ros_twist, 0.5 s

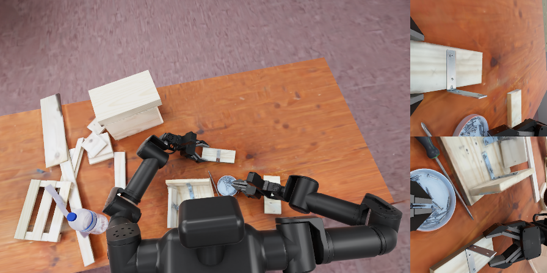R 275 -130 42, 33 73 -60, 91 -41 1, 6. L 440 -9 18, -15 -81 -57, -98 19 -1, 64. Camera -10 0 1226, 41 -1 -91, -7 -100 -2

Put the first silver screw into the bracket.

right_twist: {linear: {x: 0.023, y: 0.004, z: 0.018}, angular: {x: -0.08, y: -0.36, z: 0.44}}
right_gripper: {position: 0.000}
left_twist: {linear: {x: 0.000, y: 0.000, z: 0.000}, angular: {x: 0.00, y: 0.00, z: 0.00}}
left_gripper: {position: 0.024}
